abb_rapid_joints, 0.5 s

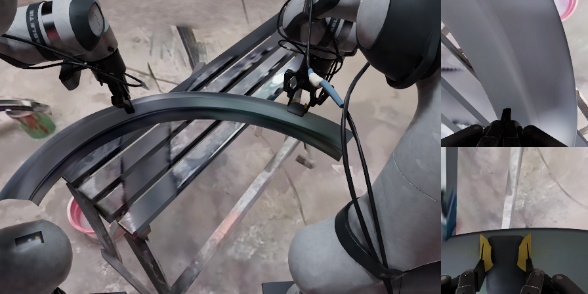R joints -6 10 -2 -123 9 125 17, 523 -327 970, -11 13 -99, -51 -86 -6, 51. L joints 25 -5 -35 -135 -19 129 -96, 474 152 1016, -4 -19 -98, 99 12 -7, 0. Camera -132 -25 1602, 62 -7 -78, -7 -100 4
T_ROB_R: MoveAbsJ [-6.0,9.9,-2.2,-123.1,8.7,125.0,16.6], vmax, fine, tool0;
T_ROB_R: g_MoveTo 51.5;
T_ROB_L: MoveAbsJ [25.0,-4.9,-35.2,-134.5,-18.8,128.5,-95.9], vmax, fine, tool0;
T_ROB_L: g_MoveTo 0.0;

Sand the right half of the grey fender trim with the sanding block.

T_ROB_R: MoveAbsJ [-1.5,16.8,1.2,-113.2,7.3,118.9,18.9], vmax, fine, tool0;
T_ROB_R: g_MoveTo 10.7;
T_ROB_L: MoveAbsJ [19.1,-2.8,-29.5,-135.2,-18.1,129.5,-96.4], vmax, fine, tool0;
